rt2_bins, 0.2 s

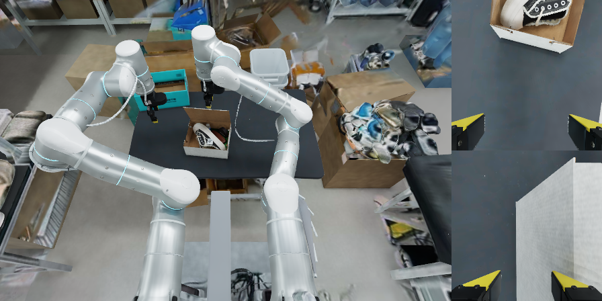R 803 96 291, 0 0 -100, -99 13 0, 50. L 739 392 270, 0 0 -100, -99 -12 0, 85. Camera -117 -18 1266, 53 2 -85, 0 -100 -2

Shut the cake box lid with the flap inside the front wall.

0 120 129 124 128 128 128 107 128 128 128 128 128 128 1
